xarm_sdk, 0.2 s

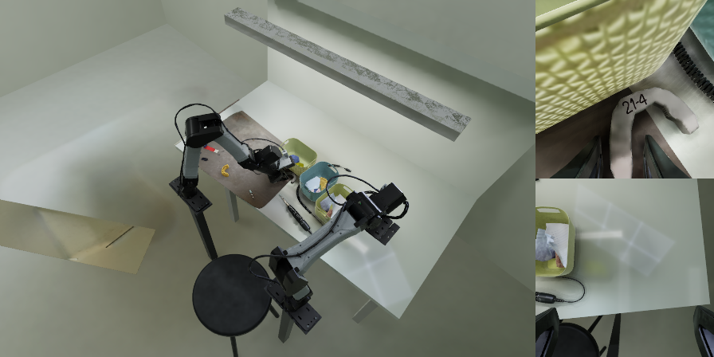R 279 -351 317, 49 0 -87, 2 -100 1, 98. L 367 99 14, 61 -28 -74, -42 -91 -1, 32. Camera -263 -464 1207, 39 41 -82, 73 -68 0
right.set_servo_cartesian([279.1, -351.0, 316.6, 179.2, -29.4, 1.7])
right.set_gripper_position(850)
left.set_servo_cartesian([366.9, 98.8, 14.1, -179.5, -42.5, -25.4])
left.set_gripper_position(276)

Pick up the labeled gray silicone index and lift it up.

right.set_servo_cartesian([279.2, -350.8, 316.8, 179.3, -29.5, 1.7])
left.set_servo_cartesian([368.7, 98.1, 16.1, -179.5, -42.5, -25.4])
left.set_gripper_position(216)
